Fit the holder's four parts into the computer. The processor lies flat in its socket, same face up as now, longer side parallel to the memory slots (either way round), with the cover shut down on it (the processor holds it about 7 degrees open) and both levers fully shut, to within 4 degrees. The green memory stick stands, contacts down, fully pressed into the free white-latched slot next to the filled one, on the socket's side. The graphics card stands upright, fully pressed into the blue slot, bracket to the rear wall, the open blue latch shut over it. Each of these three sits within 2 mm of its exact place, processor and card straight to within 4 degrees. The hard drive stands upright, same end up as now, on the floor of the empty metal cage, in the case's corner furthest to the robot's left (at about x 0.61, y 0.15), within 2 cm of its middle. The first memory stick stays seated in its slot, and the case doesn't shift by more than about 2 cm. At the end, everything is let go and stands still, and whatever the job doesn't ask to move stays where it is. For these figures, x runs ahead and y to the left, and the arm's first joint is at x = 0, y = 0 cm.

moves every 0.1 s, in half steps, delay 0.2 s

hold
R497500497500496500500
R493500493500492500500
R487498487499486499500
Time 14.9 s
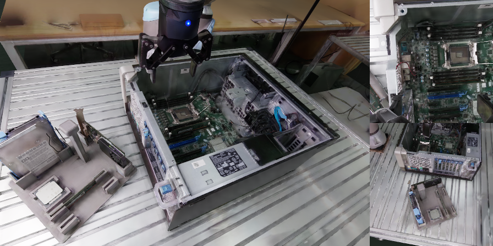C548 R504569341502600509593495537090

R480496480499480499500
R475496474497474497500
R469494468497468497500
R464494466497464497500
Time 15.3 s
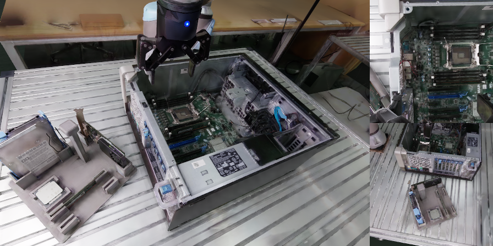C548 R503569339502600509590495543090

R458494460497458497500
R452494457497454497500
R445494453496448496500
R440494450496444496500
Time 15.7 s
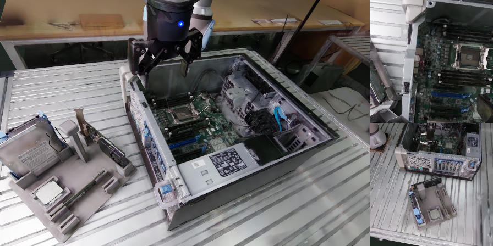C548 R499568335502600508582494557090

R436494448496440496500
R431494447496436496500
R427496445496434496500
R423496444496432496500
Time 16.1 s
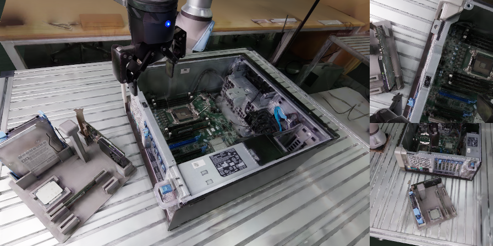C548 R492568330502600507566494575090

R417496444496430496500
R414496444494428497500
R410498445494426497500
R407498445494424497500
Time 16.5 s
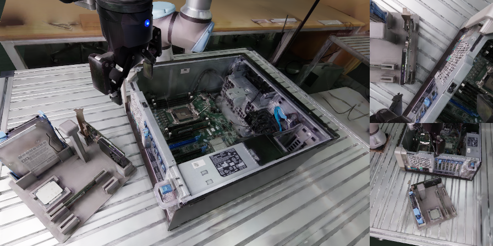C548 R482567323502600506542494590090

R405500448494422497500
R400500449494422497500
R400500452496422499500
R399502453496424499500
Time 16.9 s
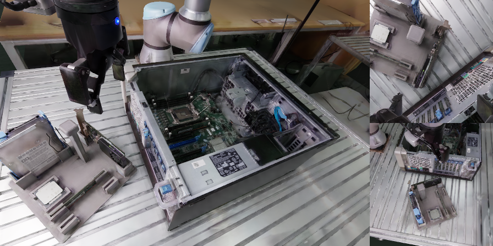C548 R470567316501600504508496600090

R399502456496424499500
R397504460496426499500
R399504465496428499500
R400504466497430500500
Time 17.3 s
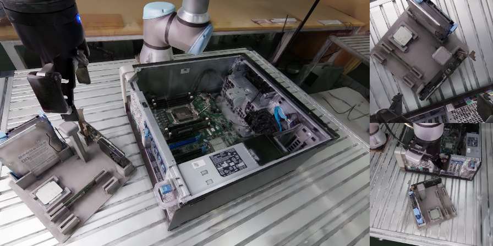C548 R460568312501600503480497598090

R403504469497432500500
R406504472497434500500
R408506475497438500500
R413506479497442500500
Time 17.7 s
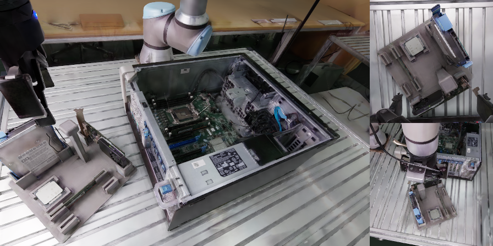C548 R448568308501600502452499588090

R418506482497446500500
R424506485497450500500
R431504486497454500500
R438504488499458501500
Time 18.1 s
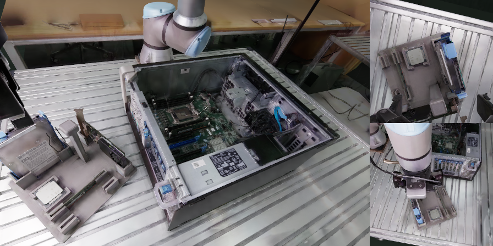C548 R438569306501600501433500574090

R445504489499464501500
R453504492499470501500
R463502494499476501500
R473502495499484501500
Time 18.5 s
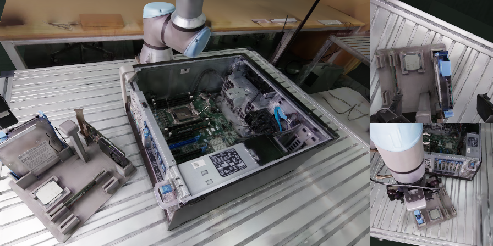C548 R431570304500600501421500562090

R482500496499490501500
R489500497
R493500498
R496500499
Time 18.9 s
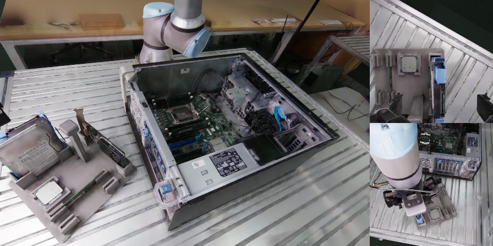C548 R429570304500600500417500556090

R496500499
hold
hold
hold
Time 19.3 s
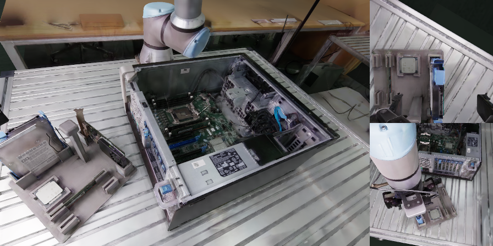C548 R428570304500600500417500556090

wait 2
R503524503
R507580510501502499500
R515634521501504499500
R518648527
R517620523
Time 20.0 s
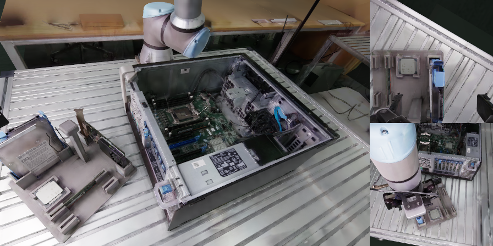C548 R428575304500600500417500556090

R512580519
R508546511
R506524506
R504512504
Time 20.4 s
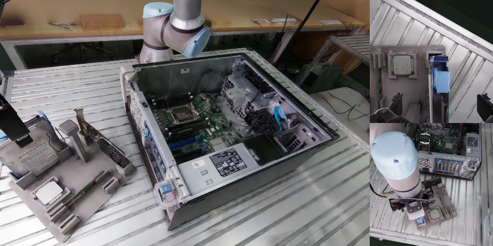C548 R430588306500600500418500557090

R503506503
R503504503
hold
hold
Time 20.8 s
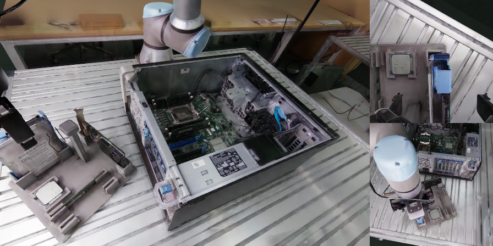C548 R430590307500600500418500557090

hold
hold
hold
R499498499500500500460
R499498499500500500460
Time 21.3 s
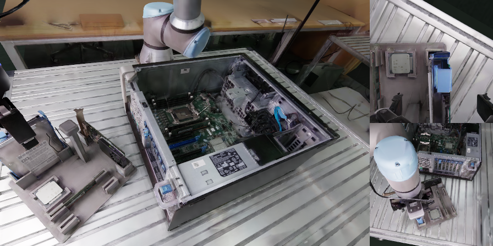C548 R430590307500600500418500557090

R499498499500500500460
R499498499
R499498499499500501460
R500500500499500501460
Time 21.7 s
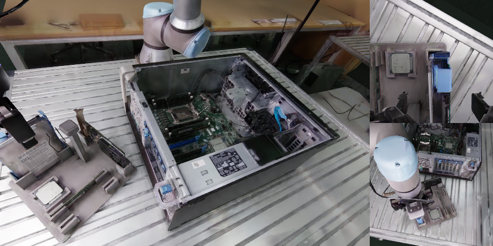C548 R430590307500600501418500557065

R500500500500500500460
R500500500500500500460
R501500501500500500460
R501500501500500500470
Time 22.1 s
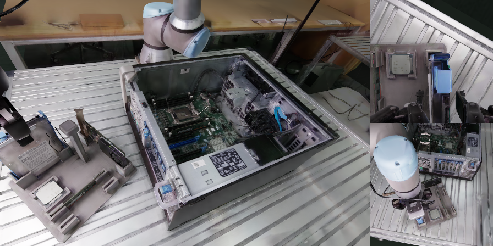C548 R430590307500600500418500557030

R501500501500500500476
R501500501500500500476
R500500500500500500476
hold
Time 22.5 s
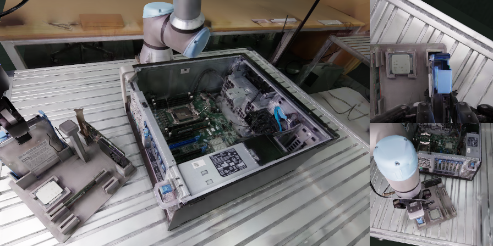C548 R430590307500600500418500557024

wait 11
R500478500
R501426501
R507352507
R517276520
R528230537
R526276536
R533286546
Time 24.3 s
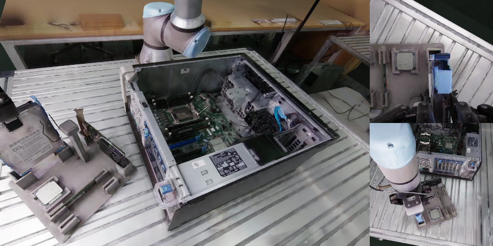C548 R431568308500600501418500557024

R531332543
R524380533
R515422524
R508456514
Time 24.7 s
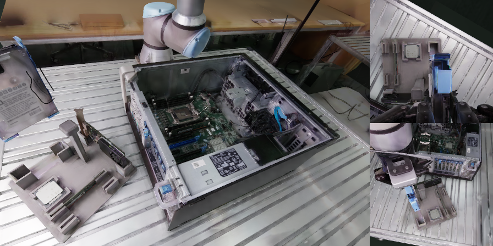C548 R434548313500600500418500557024

R504478507
R501488504
R500494503
R500496503
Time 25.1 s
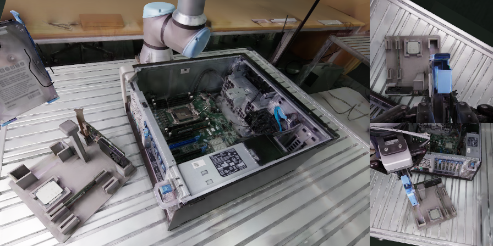C548 R436543314500600501418500557024

hold
hold
hold
hold
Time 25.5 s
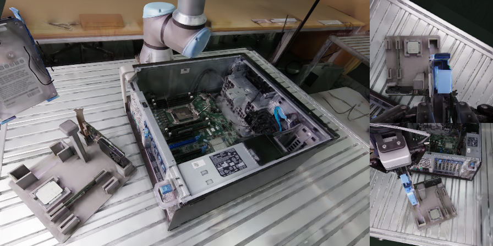C548 R436542314500600500418500557024

hold
R504502496
R521502488500502500490
R543502475499506499490
R576502460499508499490
R607502446499512496490
R640500434499516496490
R674500426499520496490
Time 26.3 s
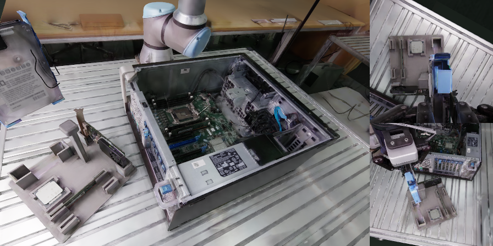C548 R441542312500600500420500559024

R705500426500522494490
R734500428499524493490
R760502437500526492490
R706502456502520493490
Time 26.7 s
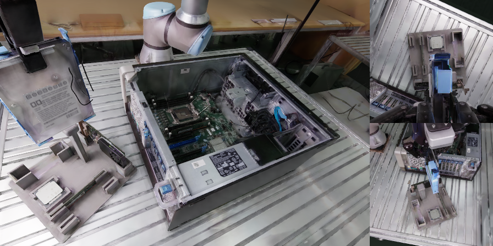C548 R462542303502600499425502566024

R721502466502522493490
R735500478504522493490
R766500489504526493490
R716500496504520493490
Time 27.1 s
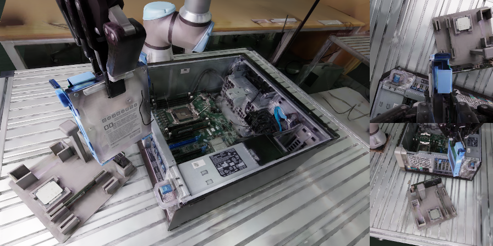C548 R490542297505600499431504573024

R730500510504522493490
R740502526506522494490
R761502542507524493490
R710502538507520496490
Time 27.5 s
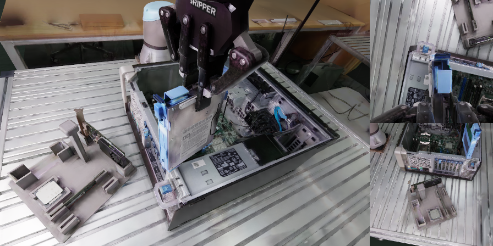C548 R518542297508600500439505579024

R714502551507520496490
R710500561507520496490
R717500574510522496490
R714500582510520496490
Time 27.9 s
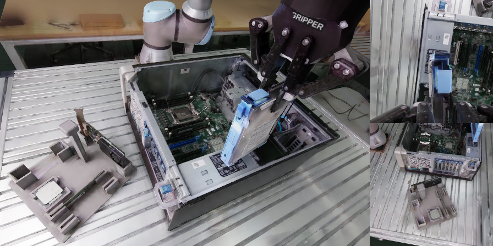C548 R545543302510599502446504584024

R697500585509520497490
R671502582509516497490
R638502570507514499490
R600502554504510499490
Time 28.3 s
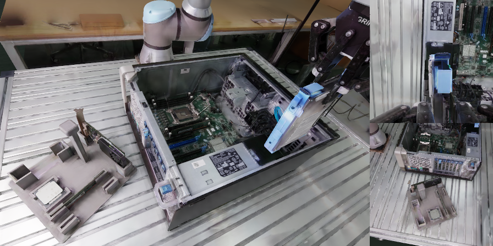C548 R570543312512599505453502589024

R565500535503506500490
R538500522
R521500510
R510500504
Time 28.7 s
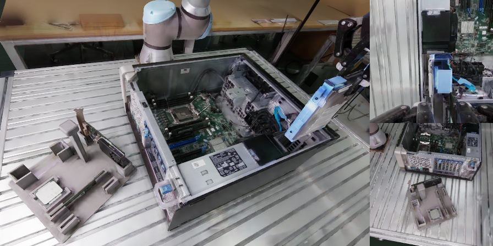C548 R581543318513599506457500590024

R506500500
hold
hold
hold
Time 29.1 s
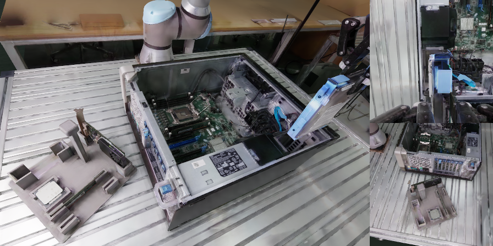C548 R582543319513599506457500590024

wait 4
R496524499
R490568496
R486592497
R486582497
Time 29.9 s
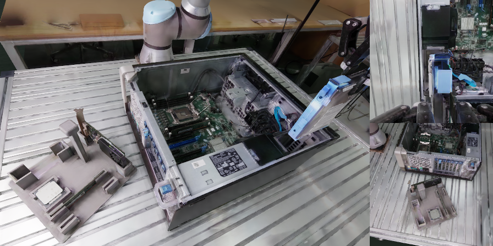C548 R582544318512599506457500590024

R490560498
R493536498
R496518499
R497508500
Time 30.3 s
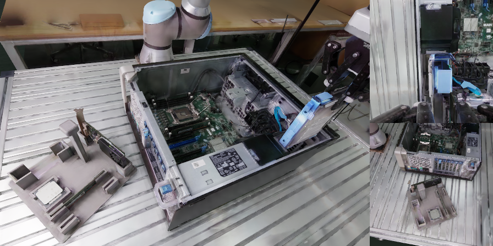C548 R581553318512599506457500590024

hold
hold
R500494500
R500494500
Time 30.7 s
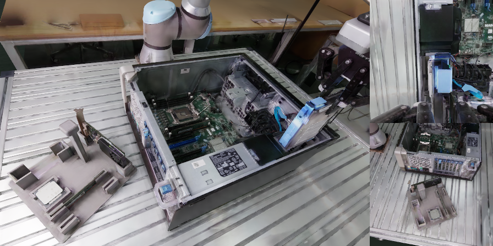C548 R581555318512599506457500590024

R500494500
R501494499
R501494499
R501496499
hold
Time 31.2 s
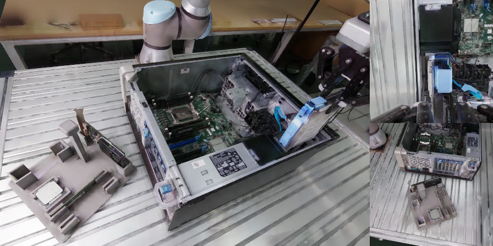C548 R580554318512599506457500590024

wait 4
R508510506497500508490
R527522513488500525490
R537526517485500534490
R531524515487500530490
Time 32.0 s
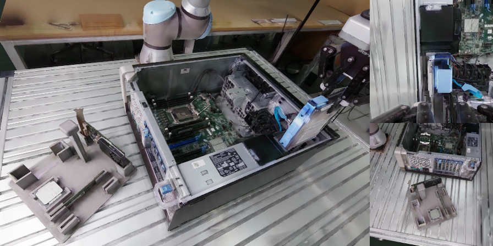C548 R581554318511599505457500590024

R524514510490500521490
R513508504494500511490
R507504502497500506490
R503502500
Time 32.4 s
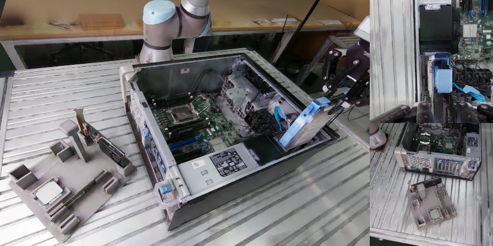C548 R585557320499600500457499590024

hold
hold
hold
hold
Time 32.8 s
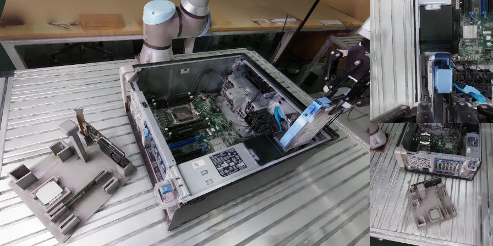C548 R585557320498600500457499590024

R501538496
R504620493
R504698499
R500720506
R500676508
R497618511
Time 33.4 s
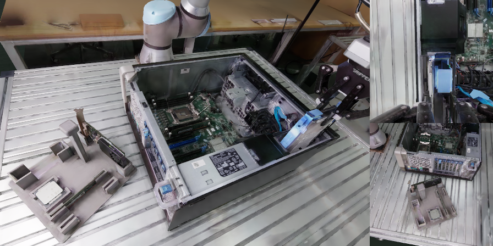C548 R586575319498600499457500590024

R497566508
R497534506
R499516504
R499508504
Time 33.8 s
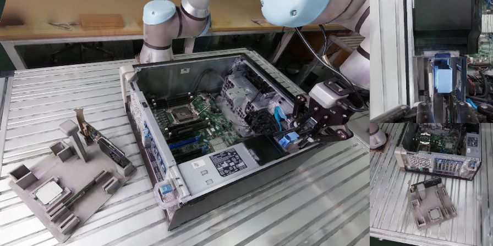C548 R586586320498600499457500590024

R500504503
hold
hold
hold
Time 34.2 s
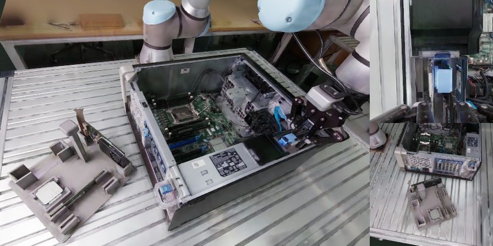C548 R585587320498600500457500590024

hold
R500498500500500500514
R500498500500500500507
R500498500500500500507
R500498500500500500507
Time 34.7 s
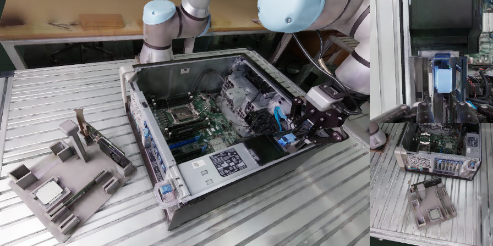C548 R585587320498600500457499590024

R501486499499500499506
R499478499
R499466499
R499460499
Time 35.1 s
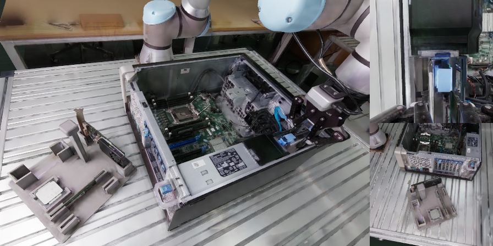C548 R585586320498600500457499590031

R499466499
R499476499
R499486499
R499492499
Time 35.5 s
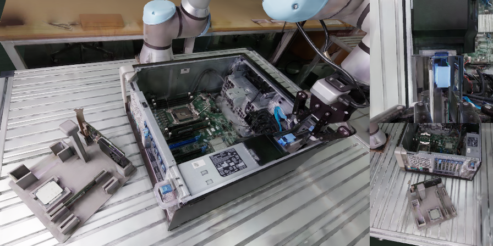C548 R586582320498600499457500590031

R499496499
hold
hold
hold
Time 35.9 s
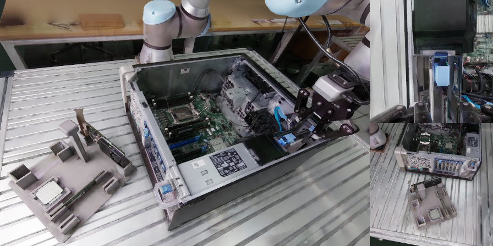C548 R586581320498600499457500590031

R500492500500500500526
R500484500500500500526
R500476500500500500526
R500472500500500500526
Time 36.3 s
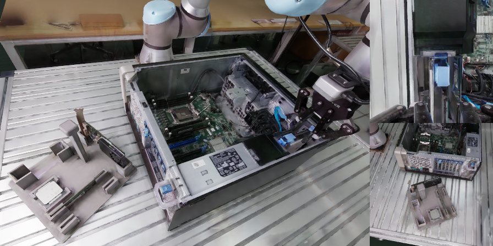C548 R585581320498600499457500590031

R500468500500500500515
R500468500
R500474500
R500482500
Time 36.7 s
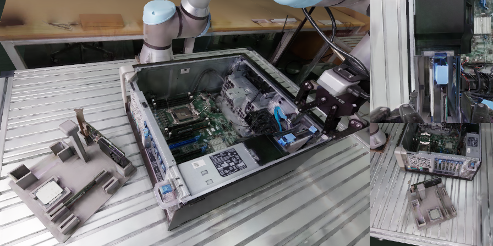C548 R585577320498600499457500590057

R501490501
R501496501
hold
hold
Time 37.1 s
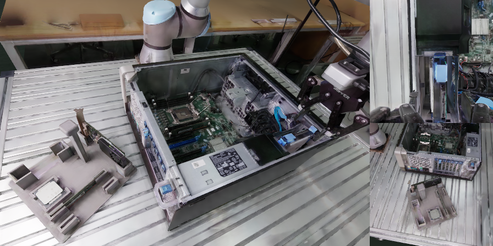C548 R585575320498600499457500590057

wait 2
R489500491501504501500
R452500465500512500500
R396502428500526500500
R326502390500542500500
R253502361500558500500
R288502385500550500500
